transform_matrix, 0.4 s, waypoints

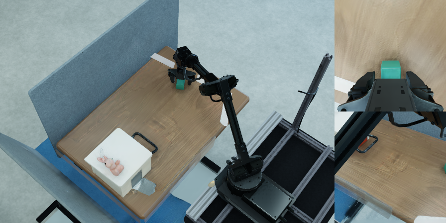R 410 -185 22, 0 0 -100, 85 52 0, 53. Camera -193 555 1238, 37 -41 -83, -74 -67 0
matrix: -0.525 0.851 0.003 0.410 0.851 0.525 0.002 -0.185 0.000 0.004 -1.000 0.022; gripper: 0.053

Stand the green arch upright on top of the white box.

matrix: -0.525 0.851 0.003 0.410 0.851 0.525 0.002 -0.184 0.000 0.004 -1.000 0.024; gripper: 0.000
